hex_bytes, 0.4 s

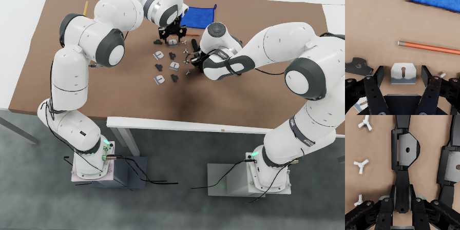R 157 1098 717, -5 98 19, 97 1 22, 24. L 9 1105 873, 0 100 0, 99 0 13, 68. Camera 1114, 1 93 37, 100 -1 0

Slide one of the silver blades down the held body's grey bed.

8137FD7A57F57F3805FE97F57F78038017FF809AE1
